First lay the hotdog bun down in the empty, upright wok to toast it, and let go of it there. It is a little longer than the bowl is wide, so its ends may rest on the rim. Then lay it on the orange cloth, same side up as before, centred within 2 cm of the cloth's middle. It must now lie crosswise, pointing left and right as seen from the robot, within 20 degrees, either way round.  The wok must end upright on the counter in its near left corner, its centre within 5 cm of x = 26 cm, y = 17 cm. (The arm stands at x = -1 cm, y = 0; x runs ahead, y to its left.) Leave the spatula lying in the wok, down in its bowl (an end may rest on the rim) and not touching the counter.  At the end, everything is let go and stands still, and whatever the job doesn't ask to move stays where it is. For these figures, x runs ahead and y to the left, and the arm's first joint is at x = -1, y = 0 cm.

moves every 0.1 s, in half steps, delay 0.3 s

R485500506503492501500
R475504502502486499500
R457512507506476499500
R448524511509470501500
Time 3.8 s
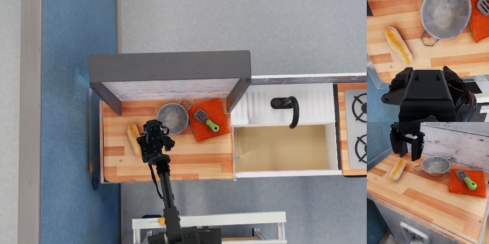C584 R481764261497599484400499510051

R449540509508468499500
R457548507508468499500
R478538499503478497500
R489536496502484495500
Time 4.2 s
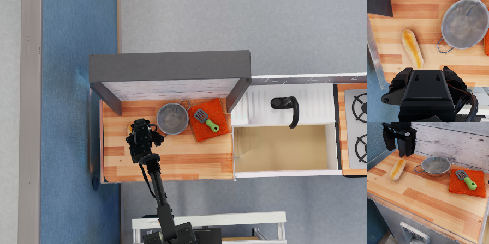C584 R472765264497600491400496494051

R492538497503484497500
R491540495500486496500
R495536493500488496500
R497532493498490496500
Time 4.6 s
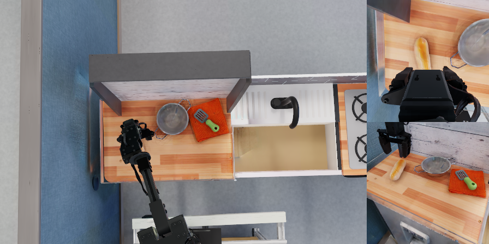C584 R466770267496600498402496480051

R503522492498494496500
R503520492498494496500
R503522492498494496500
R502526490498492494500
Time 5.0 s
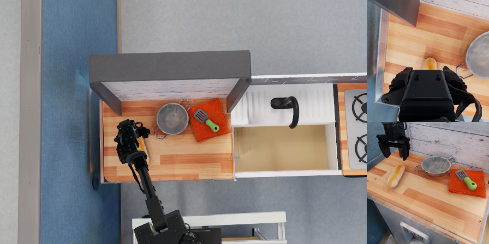C584 R464775268496600501404497473051

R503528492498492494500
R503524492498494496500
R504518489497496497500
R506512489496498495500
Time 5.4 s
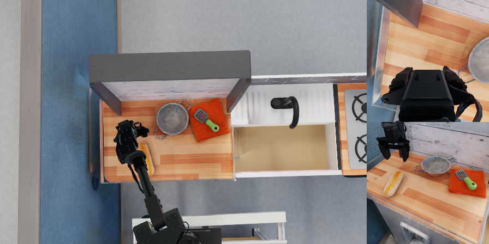C584 R463777269496600503405497469051

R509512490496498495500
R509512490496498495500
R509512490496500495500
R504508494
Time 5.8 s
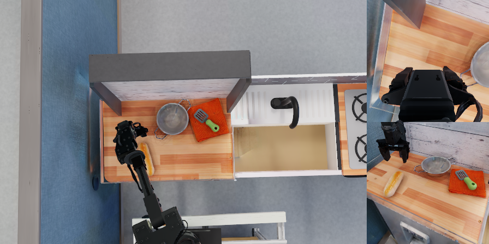C584 R462778269496600504405497467051

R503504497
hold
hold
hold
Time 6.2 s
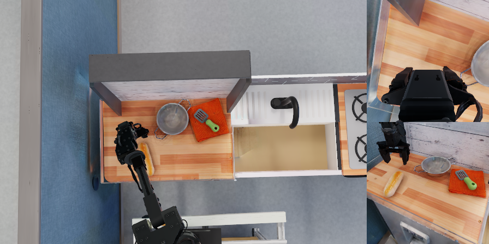C584 R463779268497600503406498467051

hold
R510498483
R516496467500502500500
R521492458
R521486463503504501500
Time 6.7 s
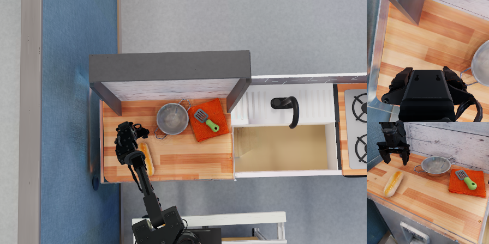C584 R464780267498600501406499467051

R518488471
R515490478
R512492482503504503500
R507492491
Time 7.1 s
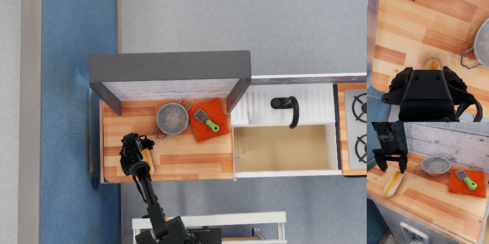C584 R468780258499600500405499467051

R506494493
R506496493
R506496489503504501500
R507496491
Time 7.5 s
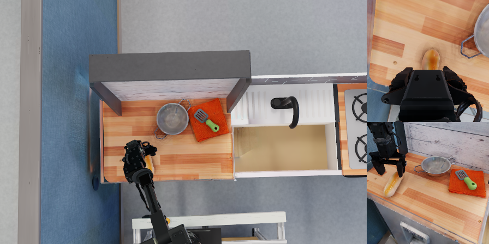C584 R469780255499600500405499468051

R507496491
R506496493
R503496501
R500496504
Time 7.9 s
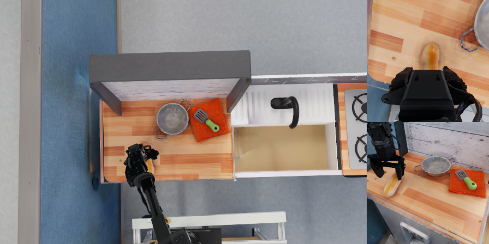C584 R470780252499600500405499469051

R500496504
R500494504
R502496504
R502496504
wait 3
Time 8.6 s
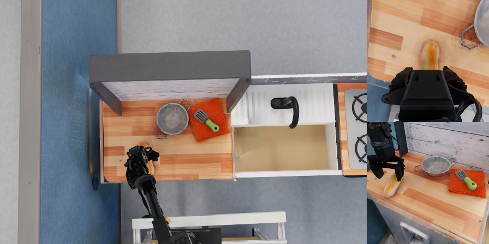C584 R471780251498600501405499469051

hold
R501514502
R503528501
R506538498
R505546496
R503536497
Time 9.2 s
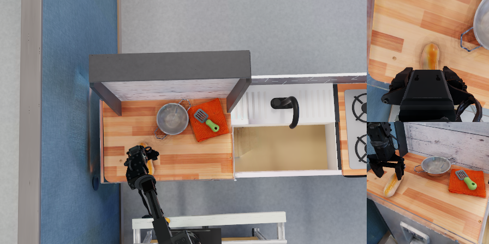C584 R470780252497600504405498469051

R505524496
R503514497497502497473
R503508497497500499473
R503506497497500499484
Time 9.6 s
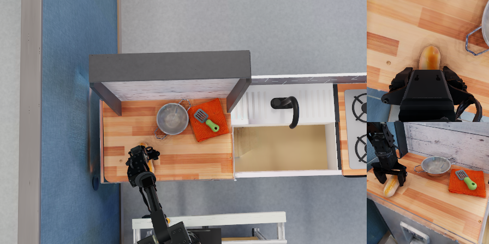C584 R471786253497600503405498469051

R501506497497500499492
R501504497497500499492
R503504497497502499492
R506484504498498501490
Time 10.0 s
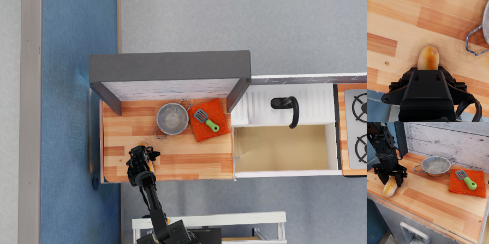C584 R471787252498600503405499470033

R508464509498494501490
R526444535500486500490
R539430561503480501490
R545448574504484500490
R547474569503488501490
R544488562498488501490
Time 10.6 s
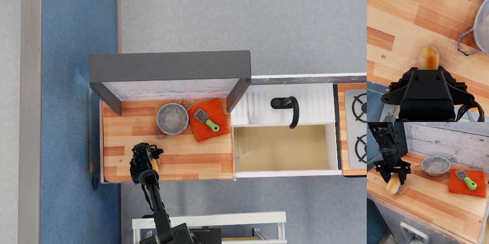C584 R475782255500600499408499460033

R533496540
R529500538498496501490
R526500537498492501490
R526502537498494501490
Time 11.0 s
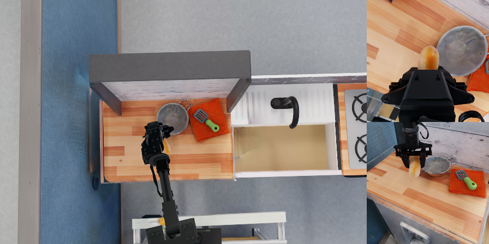C584 R483776268499600502413500451033

R523502529
R517502523498496501490
R512500517
R509500511498498501490
